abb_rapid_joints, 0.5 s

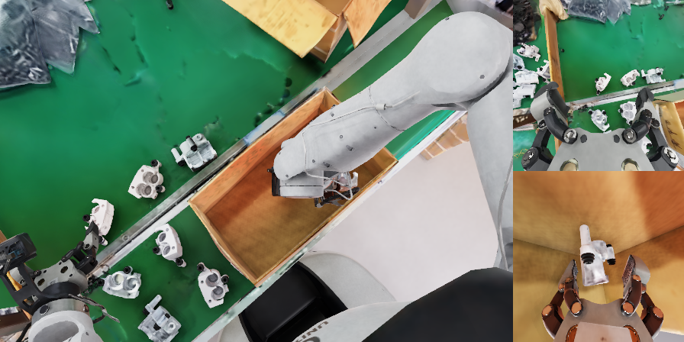R joints 10 -63 -53 -101 2 24 64, 278 -275 44, -13 -42 -90, 80 -57 15, 88. L joints 87 -59 -82 -126 62 17 -56, 461 244 248, 81 -13 -57, -13 -99 3, 120. Camera 229 -9 958, 18 -13 -98, -60 -80 0
T_ROB_R: MoveAbsJ [9.7,-63.2,-53.2,-100.8,1.8,24.3,64.1], vmax, fine, tool0;
T_ROB_R: g_MoveTo 88.1;
T_ROB_L: MoveAbsJ [87.4,-59.4,-82.3,-126.3,61.6,17.0,-56.3], vmax, fine, tool0;
T_ROB_L: g_MoveTo 120.2;

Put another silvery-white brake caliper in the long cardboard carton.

T_ROB_R: MoveAbsJ [18.8,-59.6,-51.9,-108.8,3.5,24.1,68.5], vmax, fine, tool0;
T_ROB_R: g_MoveTo 88.7;
